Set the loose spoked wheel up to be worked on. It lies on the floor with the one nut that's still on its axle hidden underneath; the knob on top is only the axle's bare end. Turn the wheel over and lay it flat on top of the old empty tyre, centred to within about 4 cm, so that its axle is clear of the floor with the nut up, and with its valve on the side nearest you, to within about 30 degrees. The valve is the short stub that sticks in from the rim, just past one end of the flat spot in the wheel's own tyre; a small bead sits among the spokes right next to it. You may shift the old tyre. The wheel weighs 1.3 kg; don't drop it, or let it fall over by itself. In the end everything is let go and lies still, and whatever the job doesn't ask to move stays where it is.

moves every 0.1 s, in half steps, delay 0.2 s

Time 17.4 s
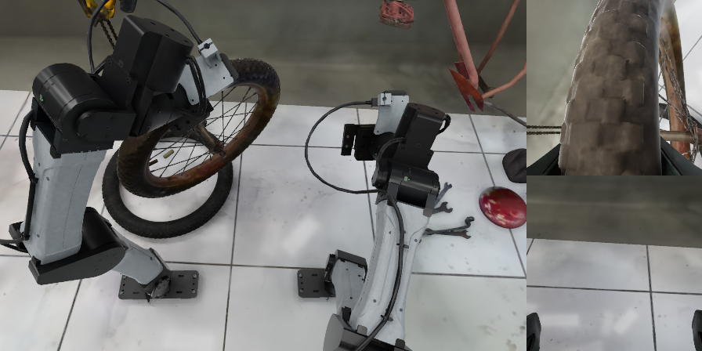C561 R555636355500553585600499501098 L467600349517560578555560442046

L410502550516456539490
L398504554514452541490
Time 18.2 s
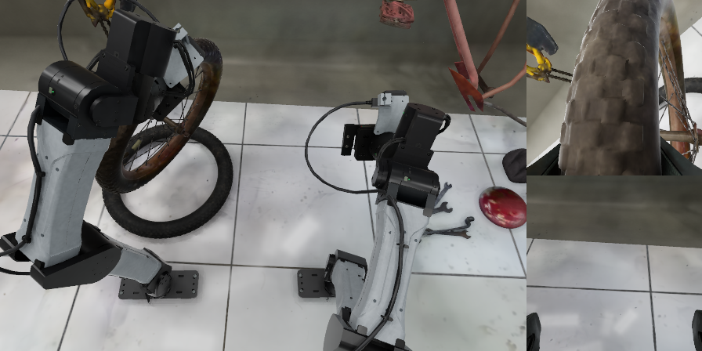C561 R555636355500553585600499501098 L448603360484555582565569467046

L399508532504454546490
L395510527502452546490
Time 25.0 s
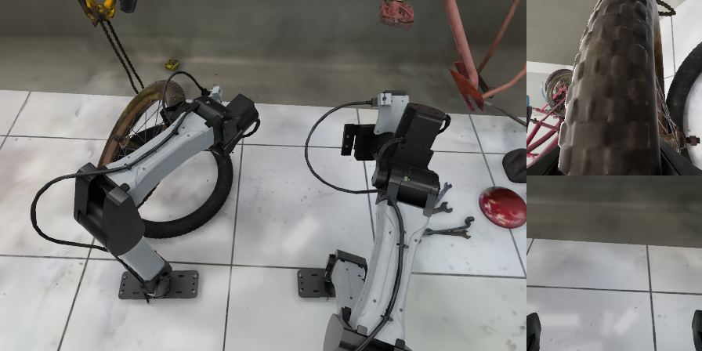C561 R555636355500553585600499501098 L443646371426531560539592500044

L549638476483494475500
L549644472483494477500
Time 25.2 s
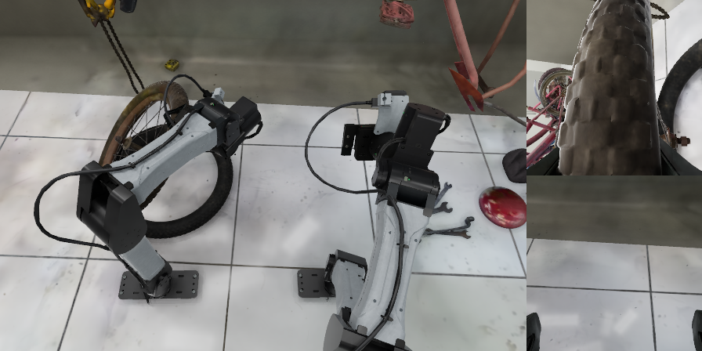C561 R555636355500553585600499501098 L446650371427532561541591501044

L545644470483492477500
L537634470485490477500
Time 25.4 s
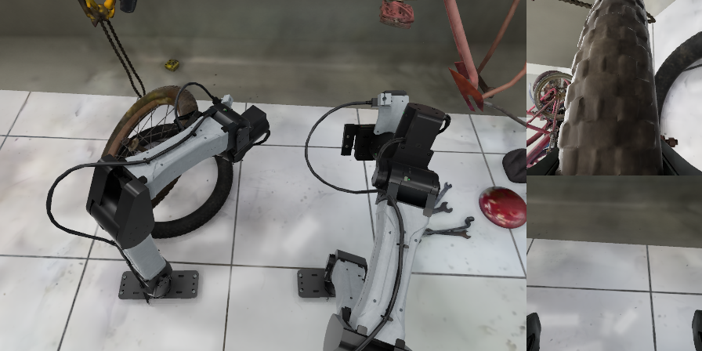C561 R555636355500553585600499501098 L449655371428533561541591500043

L535642468483488475500
L532644463485488475500
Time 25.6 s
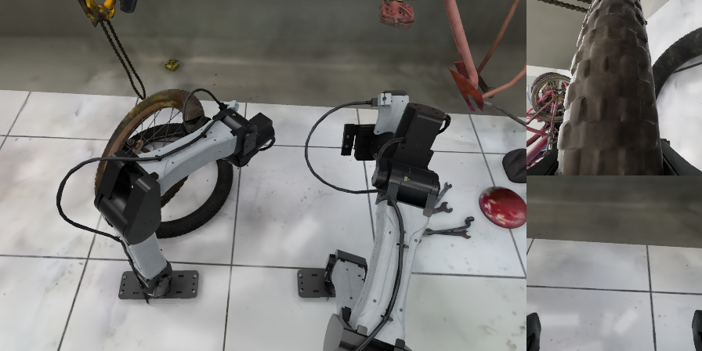C561 R555636355500553585600499501098 L453661372429533562541591499044

L526634461483488475500
L520634459481488477500
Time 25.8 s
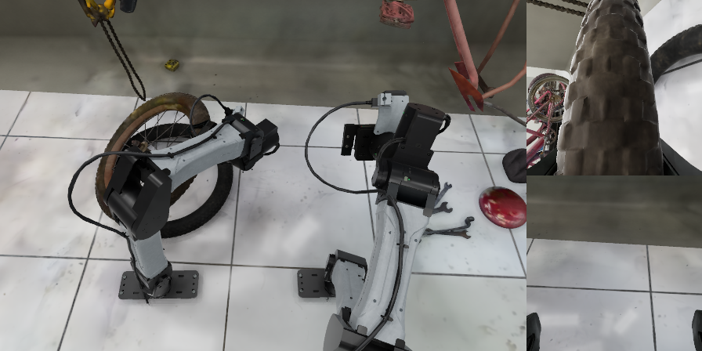C561 R555636355500553585600499501098 L455665372429533562542591500044

L514628459483486477500
L512628456481486479500
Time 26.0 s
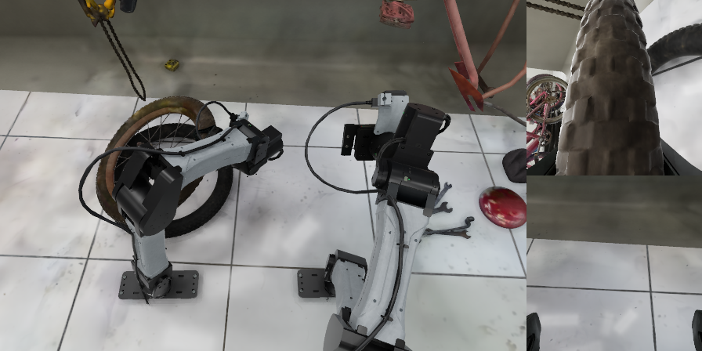C561 R555636355500553585600499501098 L457670372430534562543590500044

L508616454481488481500
L502608454481488481500
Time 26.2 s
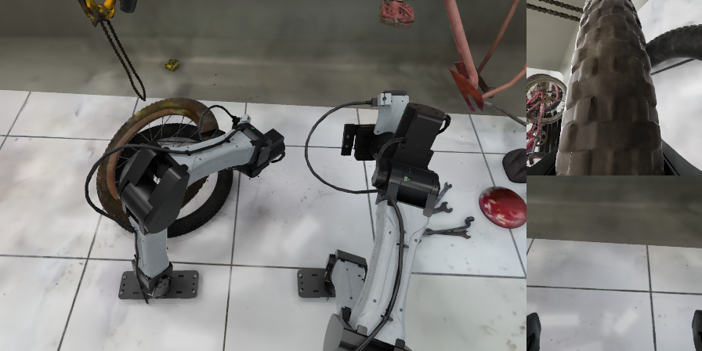C561 R555636355500553585600499501098 L459674373430534563544590500044

L498602454481486481500
L498600456481486483500
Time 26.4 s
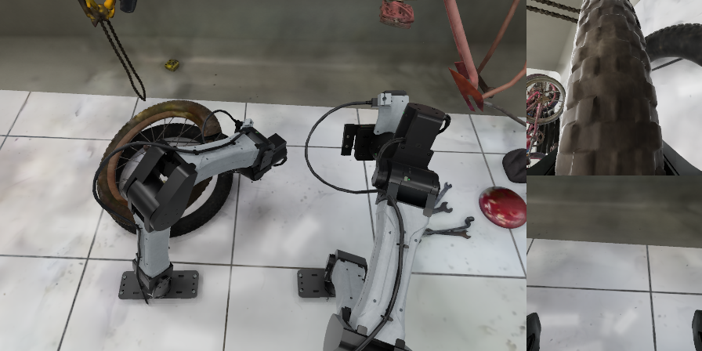C561 R555636355500553585600499501098 L460677373430535563545589500044

L496600454481488483500
L494598454481488483500
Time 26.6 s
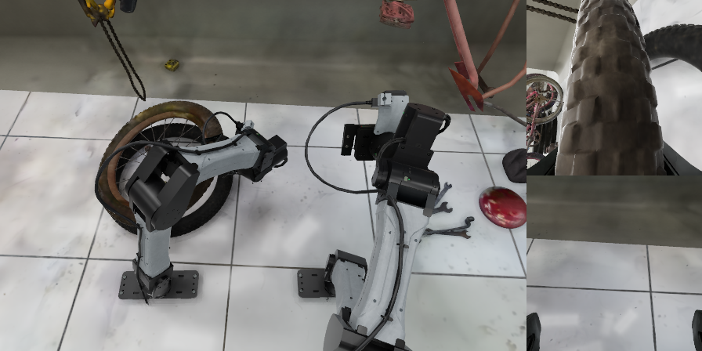C561 R555636355500553585600499501098 L460678373430535563545589501043

L492594454479488485500
L492594454479488487500
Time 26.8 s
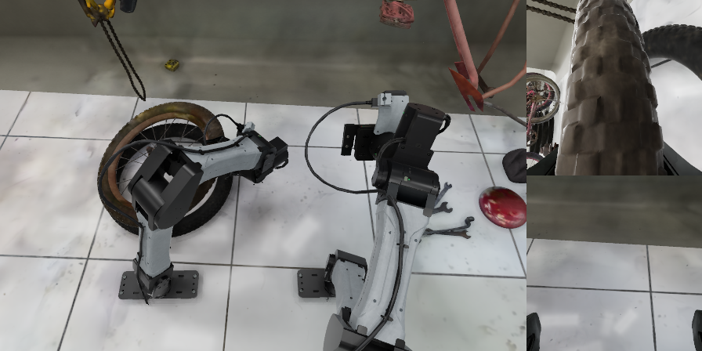C561 R555636355500553585600499501098 L461680373431536563547588501043

L490592454478488489500
L488586453478488489500
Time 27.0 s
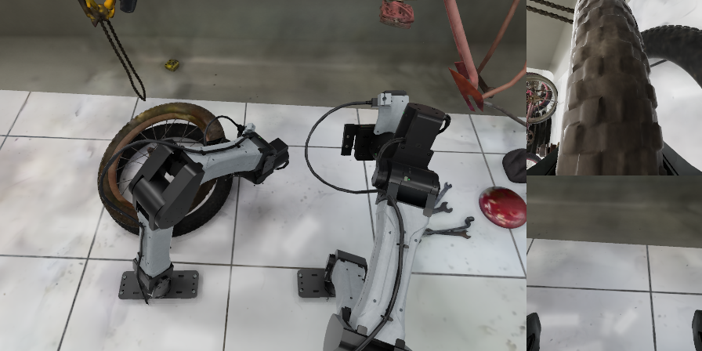C561 R555636355500553585600499501098 L462682373431536563547588501043

L486578453478488489500
L486576453478488489500
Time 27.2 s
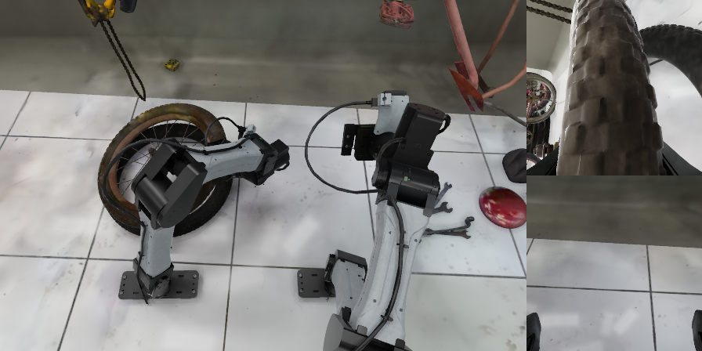C561 R555636355500553585600499501098 L462683373431536563547588501043

L484576453478488489500
L484574453478488489500
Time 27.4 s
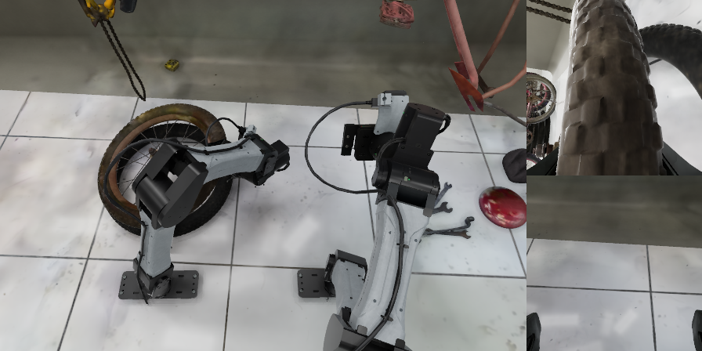C561 R555636355500553585600499501098 L462683373431536563548588501043

L484568459480488489500
L485554469482488489500
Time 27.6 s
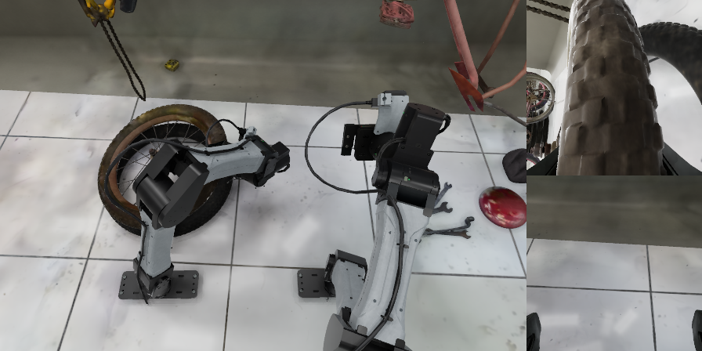C561 R555636355500553585600499501098 L463686371432538563548588500043

L483536479486488491500
L483524485490490496500
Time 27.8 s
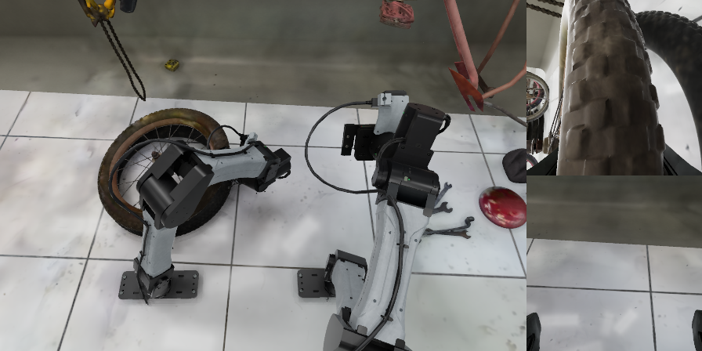C561 R555636355500553585600499501098 L463689369432541561550586498043

L482516489490494498500
L484510493492496500500
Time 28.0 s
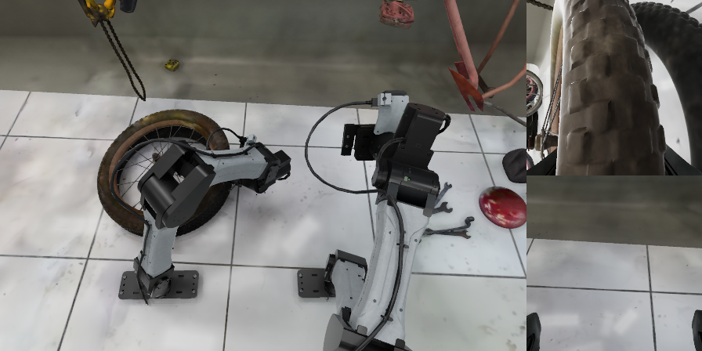C561 R555636355500553585600499501098 L463691368432543559553585498043

L486504495494496502500
L494496502
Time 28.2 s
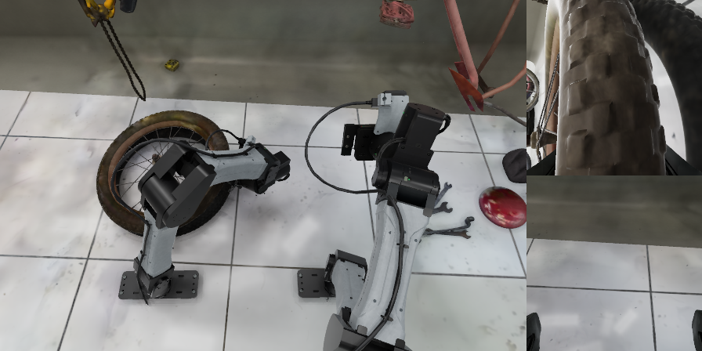C561 R555636355500553585600499501098 L462693367431545557553585496043

L502494502
L508494504
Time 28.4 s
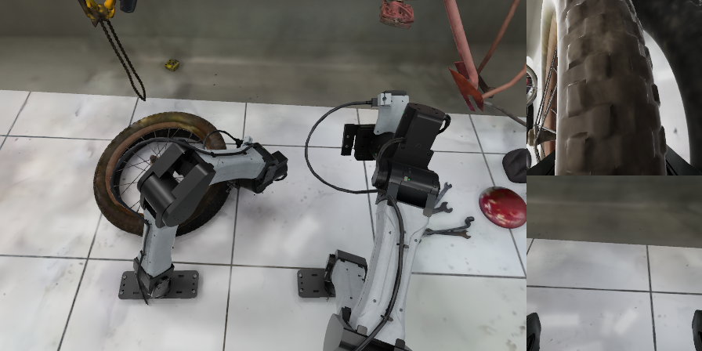C561 R555636355500553585600499501098 L460693366430546554553585496042

L510494504
L510494504
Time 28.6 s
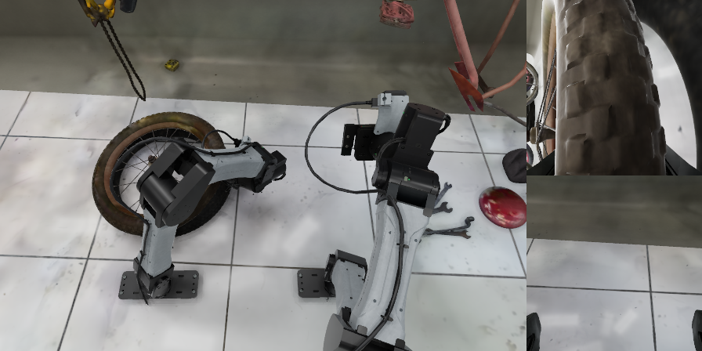C561 R555636355500553585600499501098 L460693366430546554553585496042

L510494504
L510494504
L510494504
L510494504
L508496502
L508496502
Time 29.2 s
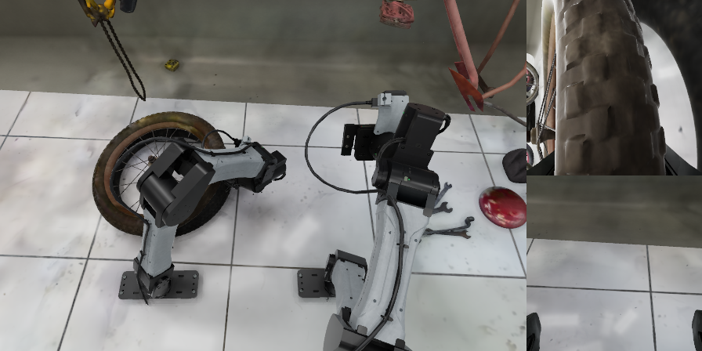C561 R555636355500553585600499501098 L460693366430546554552585496042

L506496504
L506496504
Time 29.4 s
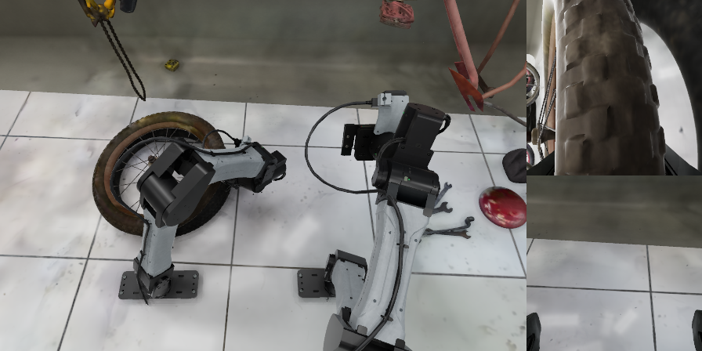C561 R555636355500553585600499501098 L460693366429545554552585496042

L504496504
L504496502
L504496502
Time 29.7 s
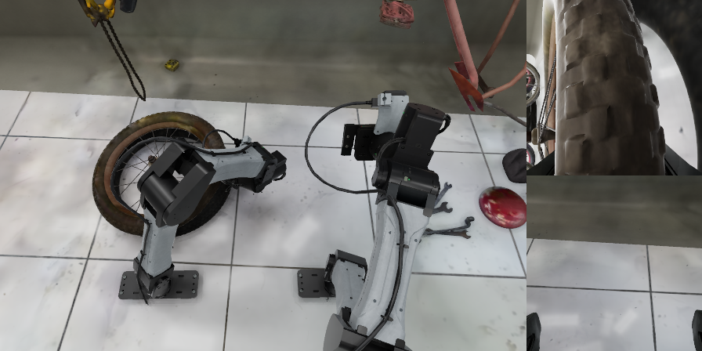C561 R555636355500553585600499501098 L460692367429545555552585496042

L504496502
L504496502
L504496502
L504498500
L504498500
L504498500
L504498500
L504498500
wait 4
L504512500502500504500
L506526500502500508500
L506536498501500512500
L504540496501500512500
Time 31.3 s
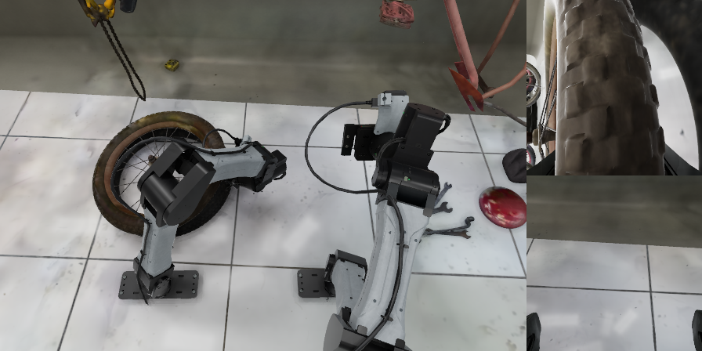C561 R555636355500553585600499501098 L460693367429544555551586496042

L502534494502500510500
L502528494502500508500
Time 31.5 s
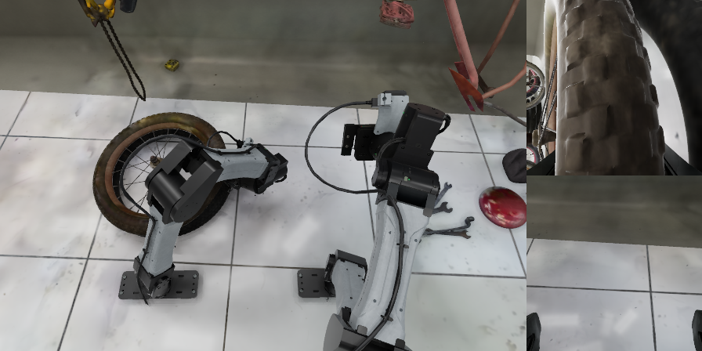C561 R555636355500553585600499501098 L460696367427541555547588496042

L500516494502500506514
L500506494502500504512
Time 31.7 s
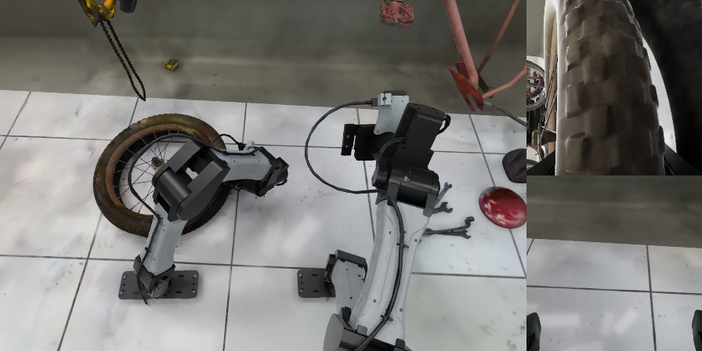C561 R555636355500553585600499501098 L461698368427540555545589496042

L504504492500496502512
L511510488498494500506
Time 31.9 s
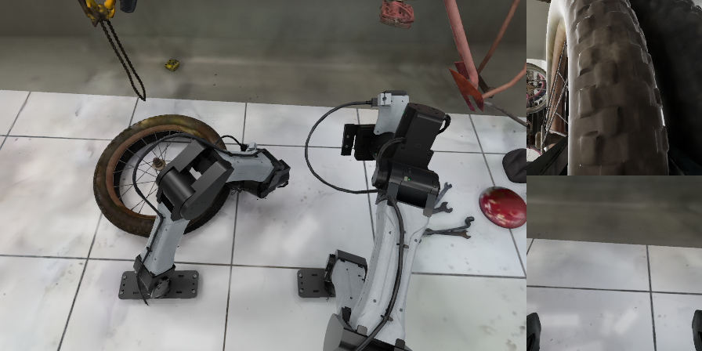C561 R555636355500553585600499501098 L462697368427537558543590497055

L519514487496494498509
L521518485496492498506
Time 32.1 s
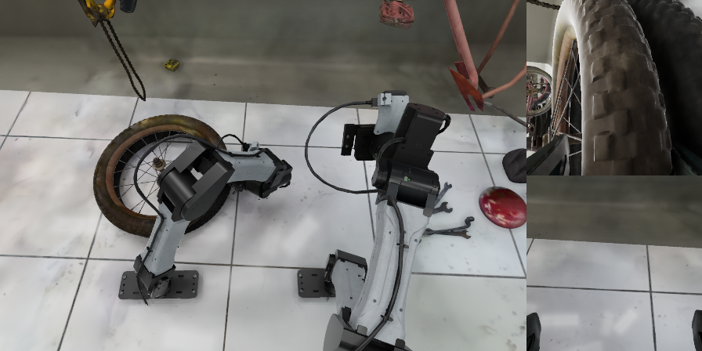C561 R555636355500553585600499501098 L465696368428536559543590497060

L527516483494494500507
L527516479494496500500
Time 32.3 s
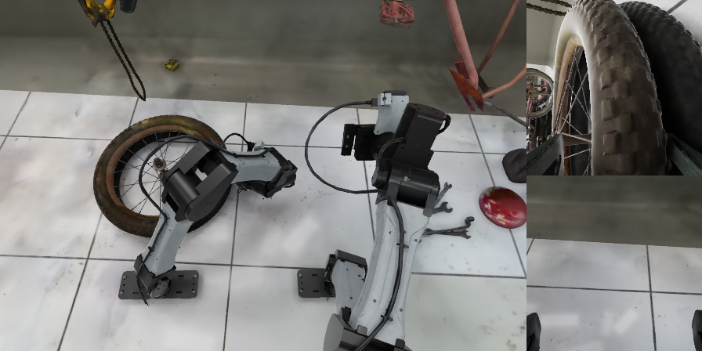C561 R555636355500553585600499501098 L469694369429536560544590498066

L529522467488500499506
L530524459482506501500
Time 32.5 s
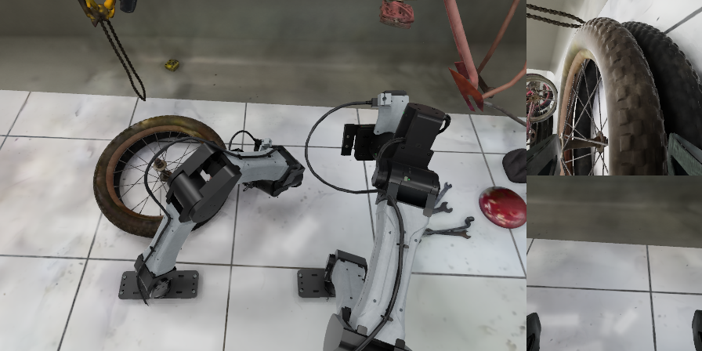C561 R555636355500553585600499501098 L474690370431534564544590500070

L524508451480516503505
L516490449478524507500
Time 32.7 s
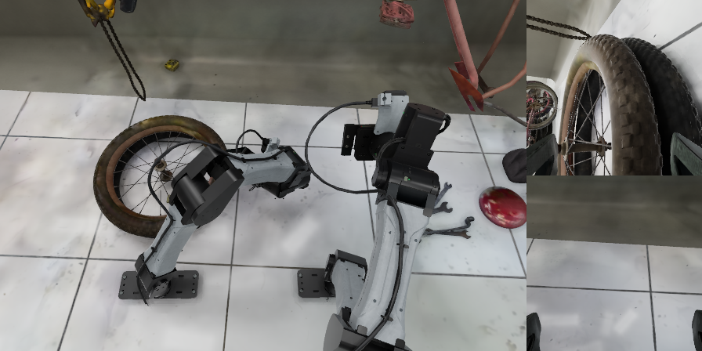C561 R555636355500553585600499501098 L480688368435533569545589500073

L498458448478532507500
L484440449478536509500
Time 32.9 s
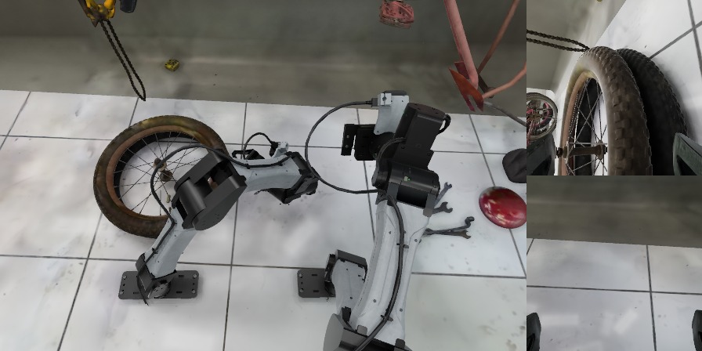C561 R555636355500553585600499501098 L485685365441532574544590496076

L468438451475540517500
L464446454473544523500
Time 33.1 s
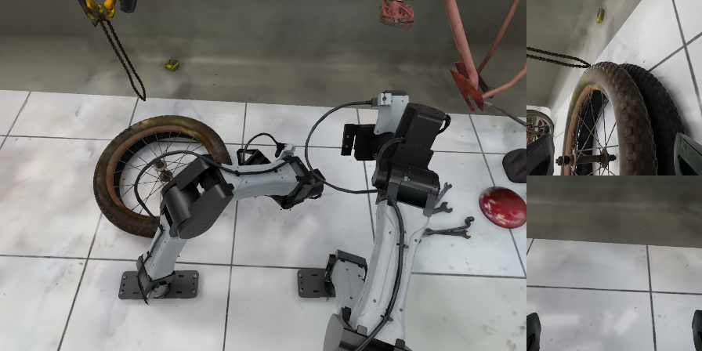C561 R555636355500553585600499501098 L487676362452532581548588494076

L463490466469530529500
L469532479467518533500
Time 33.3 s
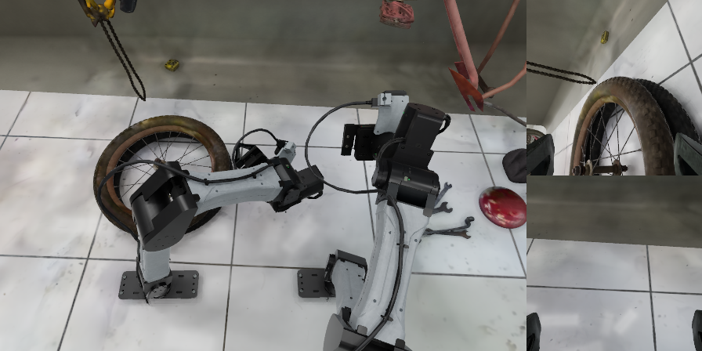C561 R555636355500553585600499501098 L487665359462531587550586491076

L479570487469508529500
L482580489469504521500
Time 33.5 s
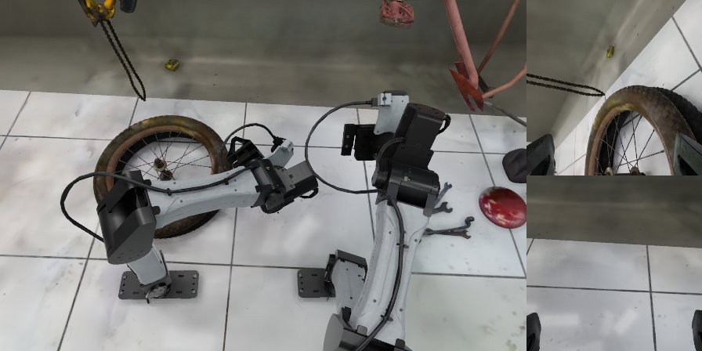C561 R555636355500553585600499501098 L485659358466530589544589487076

L484576489473502515500
L484574491473500511500
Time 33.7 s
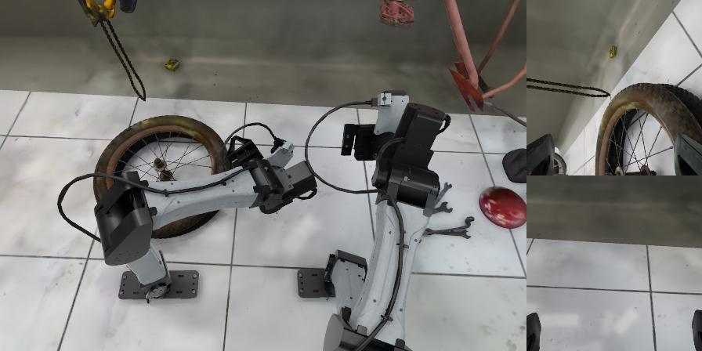C561 R555636355500553585600499501098 L485659358466530589540590485076

L488568493476500507500
L494554494480500501500
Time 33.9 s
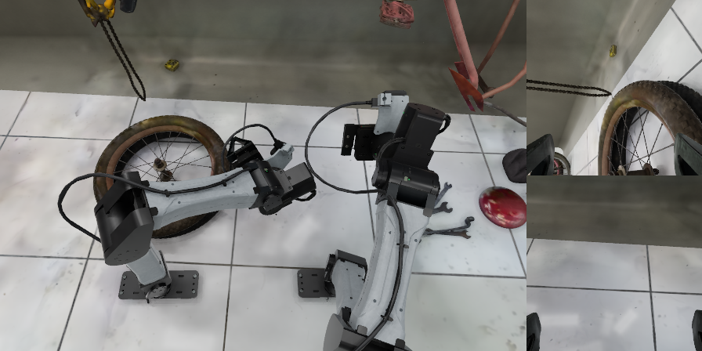C561 R555636355500553585600499501098 L484662357465531588537591483076

L496538494484500499500
L498522498488498497500
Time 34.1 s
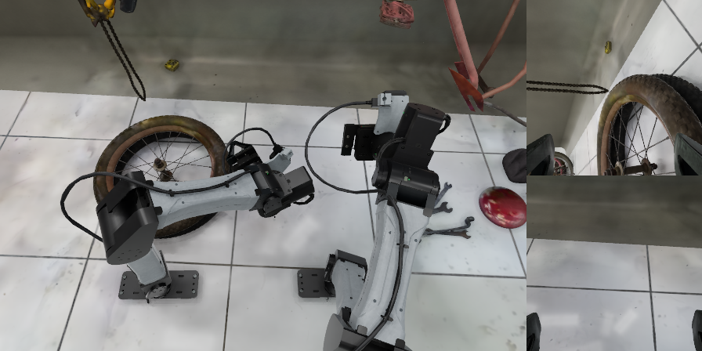C561 R555636355500553585600499501098 L484666356465534587535591479076

L498512500494498498500
L498506502
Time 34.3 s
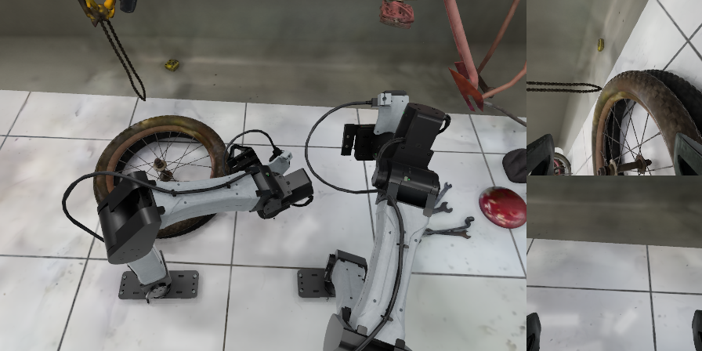C561 R555636355500553585600499501098 L484668356465537586535590476076

hold
L498496502
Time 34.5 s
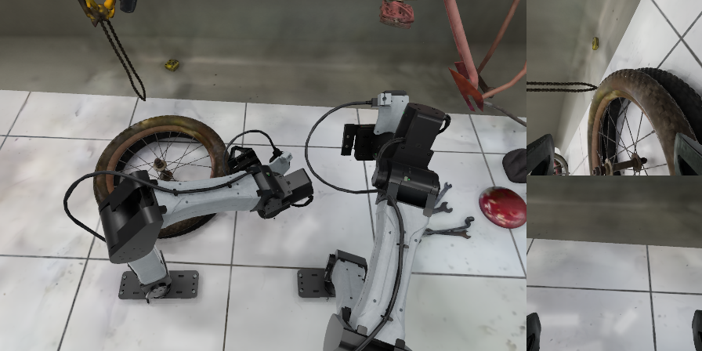C561 R555636355500553585600499501098 L484669356465538585535590474076

L498496500
L500496500
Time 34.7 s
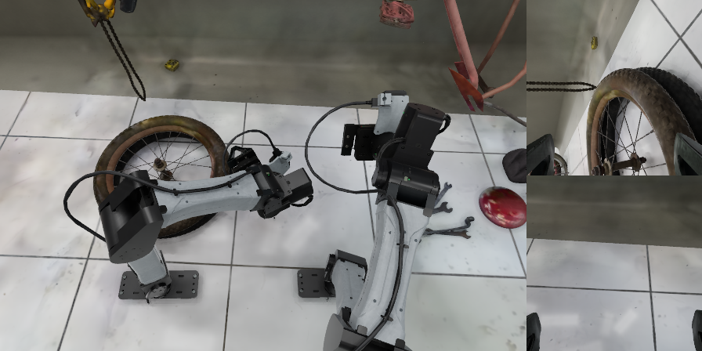C561 R555636355500553585600499501098 L484669356465538585535590474076

L500496502
L500496502
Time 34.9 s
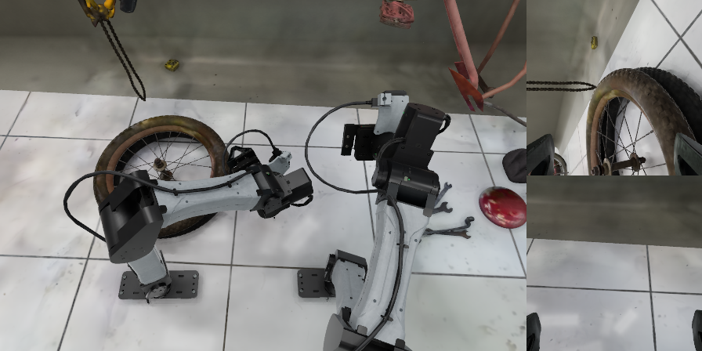C561 R555636355500553585600499501098 L484669356465538585536590474076

L500496500
L500496500
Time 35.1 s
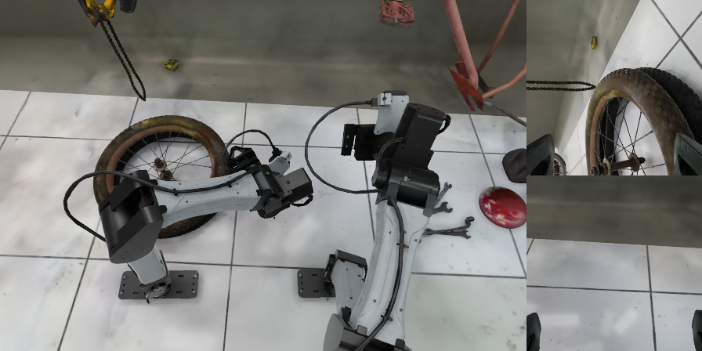C561 R555636355500553585600499501098 L483669356465538585536590475076

L500496500
L502496500
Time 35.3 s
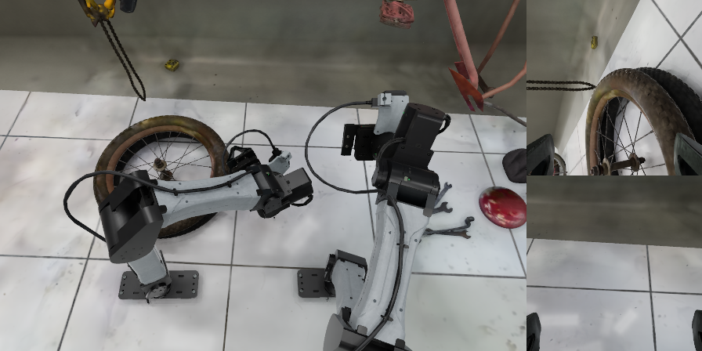C561 R555636355500553585600499501098 L483669356465538585536590475076

L502496500
L502496500
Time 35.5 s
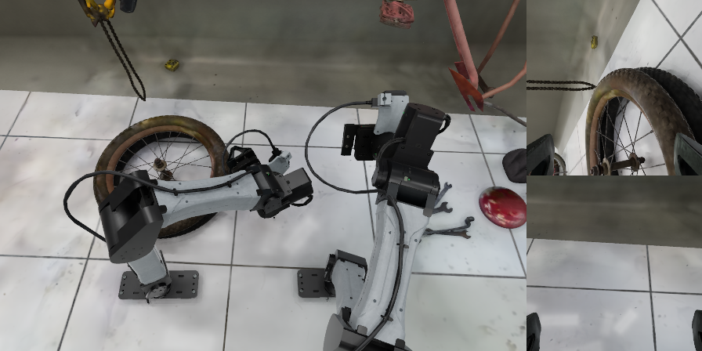C561 R555636355500553585600499501098 L483669356465538585536590475076

L502496502
L502496502
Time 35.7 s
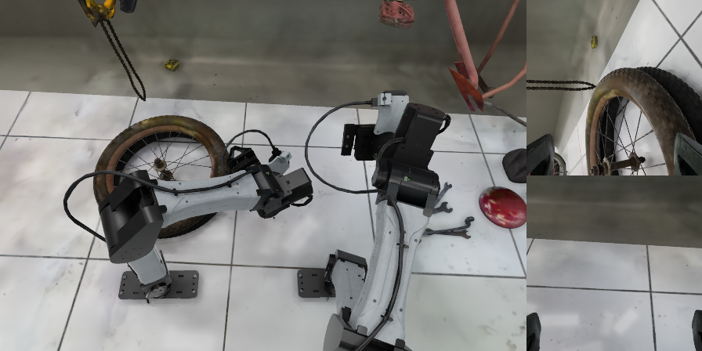C561 R555636355500553585600499501098 L483669356464538585536590475076

hold
hold
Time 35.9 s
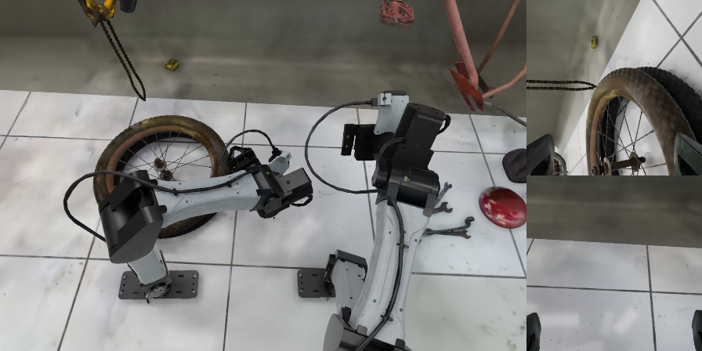C561 R555636355500553585600499501098 L483669356464538585536590475076

hold
hold
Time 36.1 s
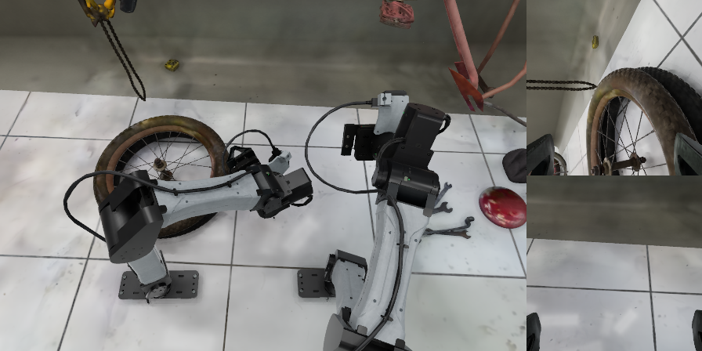C561 R555636355500553585600499501098 L483669356464538585536590475076

done
